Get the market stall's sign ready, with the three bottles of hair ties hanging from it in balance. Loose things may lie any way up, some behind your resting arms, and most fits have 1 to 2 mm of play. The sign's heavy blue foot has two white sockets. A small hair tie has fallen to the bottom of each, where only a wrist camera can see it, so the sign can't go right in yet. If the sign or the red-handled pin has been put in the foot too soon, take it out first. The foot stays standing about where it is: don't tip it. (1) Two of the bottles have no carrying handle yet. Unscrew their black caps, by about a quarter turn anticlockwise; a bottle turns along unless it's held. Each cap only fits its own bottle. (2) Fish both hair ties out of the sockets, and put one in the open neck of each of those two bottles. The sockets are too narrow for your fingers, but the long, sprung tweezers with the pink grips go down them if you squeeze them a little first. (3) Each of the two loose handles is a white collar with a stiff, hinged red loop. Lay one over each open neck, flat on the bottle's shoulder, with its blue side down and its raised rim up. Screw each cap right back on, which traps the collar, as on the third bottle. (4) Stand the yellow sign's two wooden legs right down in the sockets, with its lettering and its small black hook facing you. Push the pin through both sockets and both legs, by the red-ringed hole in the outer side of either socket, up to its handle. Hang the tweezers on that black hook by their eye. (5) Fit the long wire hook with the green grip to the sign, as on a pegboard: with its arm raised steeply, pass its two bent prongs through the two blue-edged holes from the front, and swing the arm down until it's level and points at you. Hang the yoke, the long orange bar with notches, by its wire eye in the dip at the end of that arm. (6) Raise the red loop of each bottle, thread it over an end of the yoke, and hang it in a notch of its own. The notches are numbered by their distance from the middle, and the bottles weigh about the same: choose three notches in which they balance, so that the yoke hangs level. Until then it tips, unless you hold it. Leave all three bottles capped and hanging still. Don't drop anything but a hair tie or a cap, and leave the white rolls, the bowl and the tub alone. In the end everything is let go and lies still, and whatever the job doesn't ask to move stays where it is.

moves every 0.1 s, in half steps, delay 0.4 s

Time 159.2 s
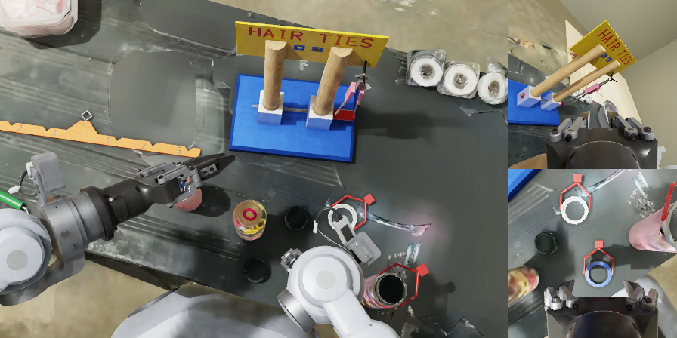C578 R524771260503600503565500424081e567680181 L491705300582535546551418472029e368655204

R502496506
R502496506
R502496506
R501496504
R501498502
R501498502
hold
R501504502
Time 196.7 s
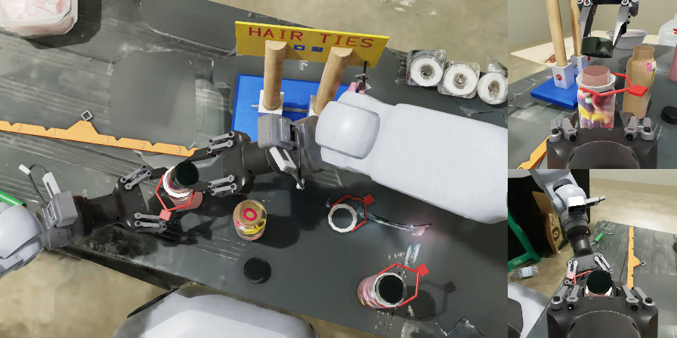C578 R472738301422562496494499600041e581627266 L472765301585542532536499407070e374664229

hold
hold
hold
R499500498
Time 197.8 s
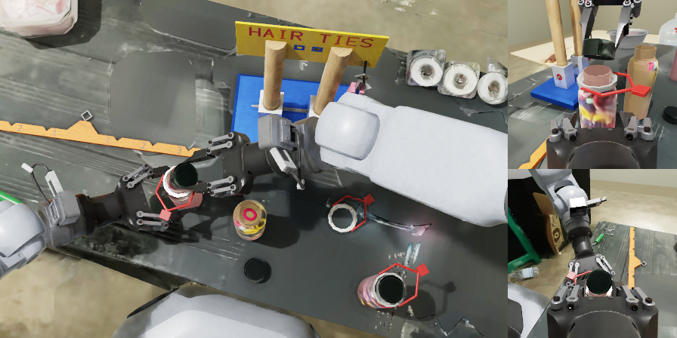C578 R472738301422562496494500600041e581629265 L473765301585542532536500407070e375665229

R493508498499500496490
R489504497500500492490
R482496497501500489490e495498504
R482496495501498489490e497500503
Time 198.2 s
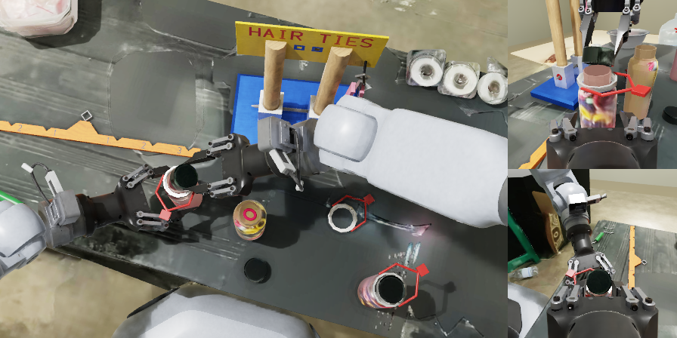C578 R471741301422562496494500600041e580631265 L473765301585542532536500407070e375665229

R484496496501500487490
R489500497502500483490
R493500496500498479490
R494502493500498479490
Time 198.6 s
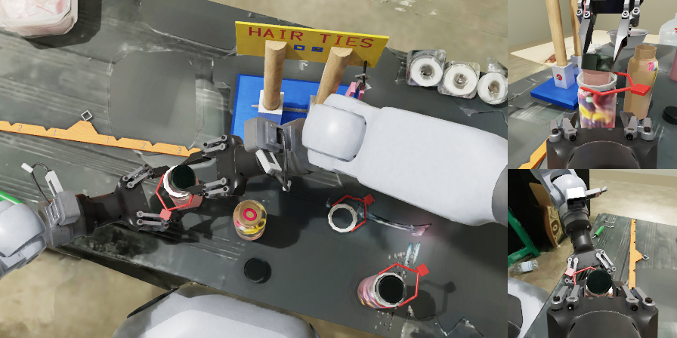C578 R470742301426567496495500600041e579630266 L473765301585542532536500407070e375665229

R494504493500498479490
R495506491500498477490
R496506493502498477490e480498512
R498506494502498477490e482504509
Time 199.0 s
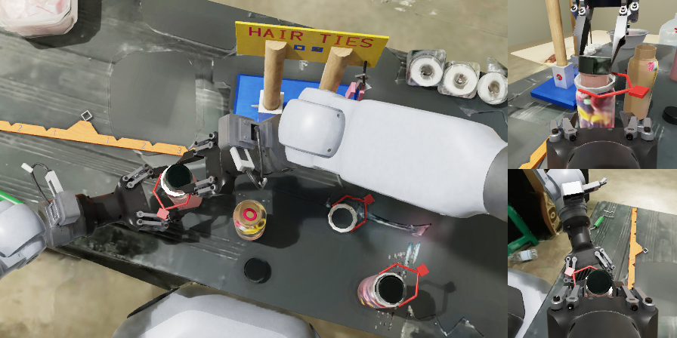C578 R468742301435576497495500600041e577627269 L473765301585542532536500407070e375665229

R492502492499500482490
R486498494501498481490
R496502499501498489490
R499506498
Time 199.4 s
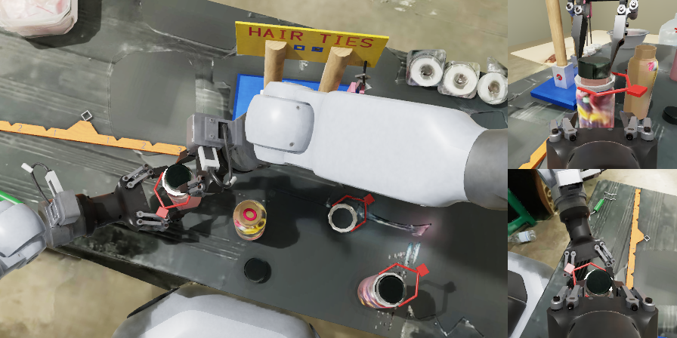C578 R469743301449586498495500600041e572624273 L473765301585542532536500407070e375665229

R508514500
R504516499
R501514498
R499514498
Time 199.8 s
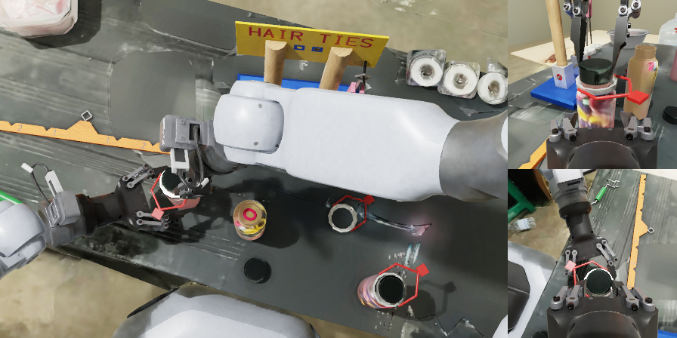C578 R467744301458591497494500600041e567624275 L473765301585542532536500407070e375665229

R501520498e500522492
R500500500
R500500500500500500490
hold
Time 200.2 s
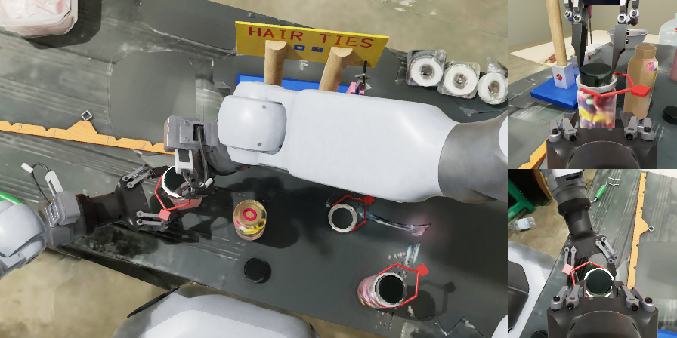C578 R468745301458590497494500600041e567625275 L473765301585542532536500407070e375665229

hold
hold
hold
R505504496
